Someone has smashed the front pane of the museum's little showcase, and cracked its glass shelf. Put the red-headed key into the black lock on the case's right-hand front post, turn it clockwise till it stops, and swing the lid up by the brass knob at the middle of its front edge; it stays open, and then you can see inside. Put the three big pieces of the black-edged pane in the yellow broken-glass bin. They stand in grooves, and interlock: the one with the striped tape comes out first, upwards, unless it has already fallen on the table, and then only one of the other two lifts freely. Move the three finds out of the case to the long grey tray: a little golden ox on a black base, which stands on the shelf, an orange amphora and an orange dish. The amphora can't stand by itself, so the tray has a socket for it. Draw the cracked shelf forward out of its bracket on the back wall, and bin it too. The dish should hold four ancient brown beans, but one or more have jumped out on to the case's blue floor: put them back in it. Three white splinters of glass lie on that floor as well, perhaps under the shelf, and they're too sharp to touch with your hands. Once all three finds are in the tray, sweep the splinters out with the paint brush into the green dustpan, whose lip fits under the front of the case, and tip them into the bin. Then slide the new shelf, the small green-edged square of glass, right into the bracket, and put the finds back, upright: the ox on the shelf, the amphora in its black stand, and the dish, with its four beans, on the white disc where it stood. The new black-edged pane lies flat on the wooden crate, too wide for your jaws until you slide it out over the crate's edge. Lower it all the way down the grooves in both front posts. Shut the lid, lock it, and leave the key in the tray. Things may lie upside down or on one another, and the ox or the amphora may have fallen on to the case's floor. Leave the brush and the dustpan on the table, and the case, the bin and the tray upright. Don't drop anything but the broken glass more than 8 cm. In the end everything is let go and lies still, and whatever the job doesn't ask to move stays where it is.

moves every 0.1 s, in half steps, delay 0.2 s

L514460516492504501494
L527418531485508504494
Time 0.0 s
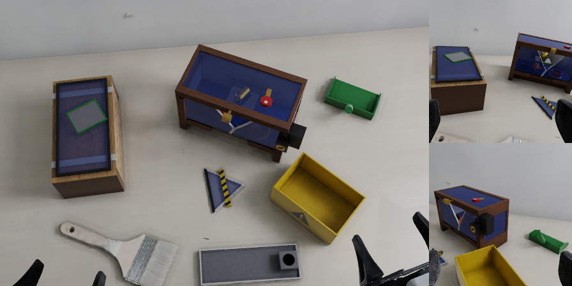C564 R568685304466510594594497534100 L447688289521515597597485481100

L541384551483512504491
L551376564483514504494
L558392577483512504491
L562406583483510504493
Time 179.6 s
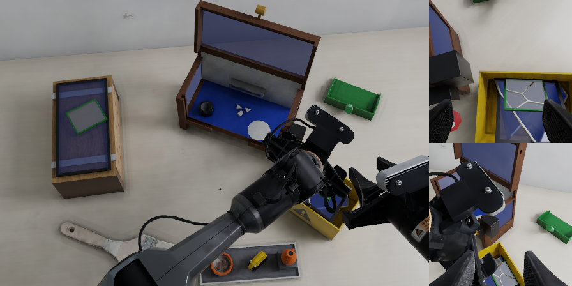C564 R559672323468548581593499538042 L545702341525583549581510442077

R525510531508504481500 L453436511505494494500
R534510542513506475500 L443432510505494494500
R529514533509504477500 L453448509502496496500
R529518533509502477500 L451450509504496496500
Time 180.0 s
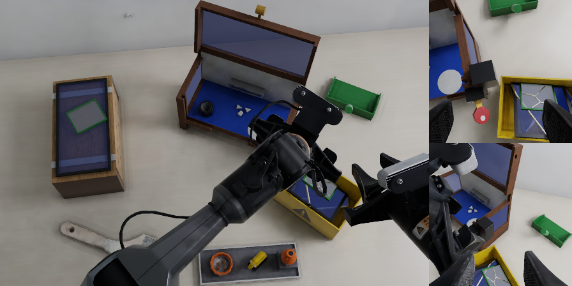C564 R560671325471546584593494536042 L539691344526581552582509444077

R530520537509502473500 L443450506504494496500
R534520544509502471500 L435444505504492496500
R525516533506502479500 L451452507505494494500
R525516533507500477500 L449450505505494494500
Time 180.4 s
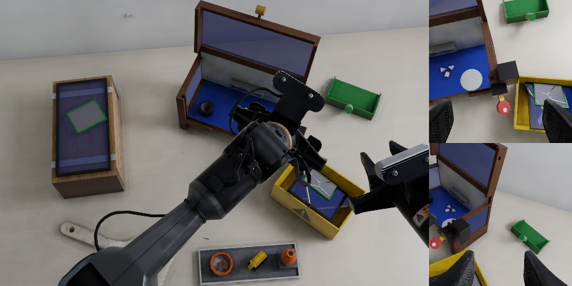C564 R565673331478545587592480534042 L531682345526579555584510447077

R526520537507498473500 L441452502506494497500
R530522543509498469500 L432446501507494495500
R523520533507498475500 L447456502507494495500
R518520534505496476500 L445454502509494495500
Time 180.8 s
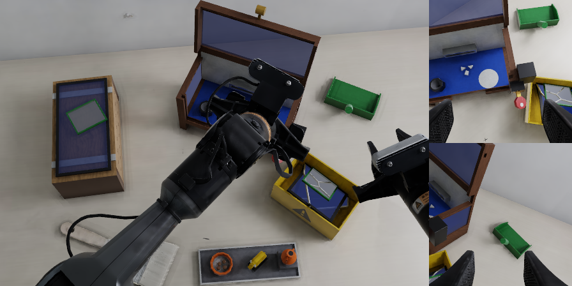C564 R569675337484543589589467532042 L522674346525577558586509450077

R520524538505494474500 L442456500509494495500
R521524545505492472500 L428450498509492495500
R516518534505494476500 L443458502509494495500
R512520537504490478500 L442460498509494495500
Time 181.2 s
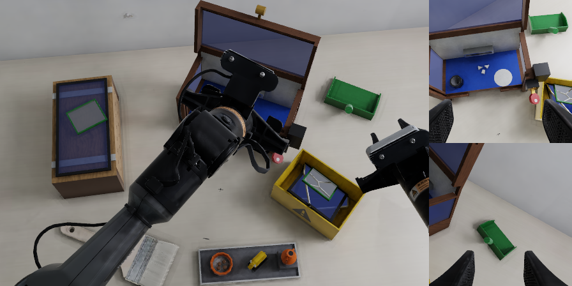C564 R573679343488543589583454533042 L513667345524575562588509454077

R511522545505488476500 L436462493511494495500
R512526554505484474500 L425460490511492493500
R510518541504488480500 L440466494509494495500
R506524541502486484500 L439468489511492493500
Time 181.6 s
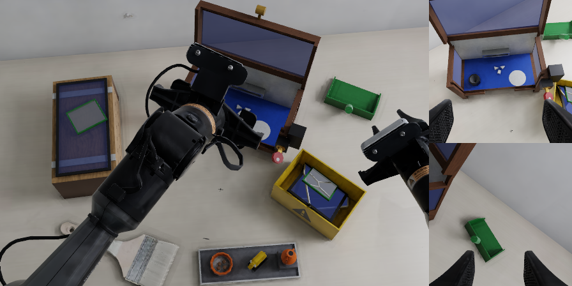C564 R575683349490543590574443536042 L503660344523572566590509458077

R503534547502484484500 L433472483511492493500
R502542557500480480500 L424472478511490493500
R501532542500484484500 L441476486509492495500
R500538542500482484500 L440482481511492493500
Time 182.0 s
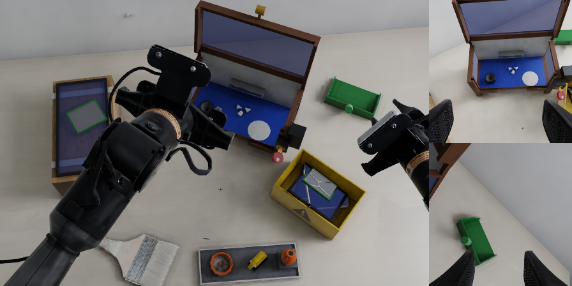C564 R576688357487544589564435541042 L492655342522568570592509462077

R499548544500478486500 L434488477511492493500
R498560552500474484500 L421488469513490493500
R498546538499480488500 L442488478511492495500
R495550532499480492500 L444494474511494493500
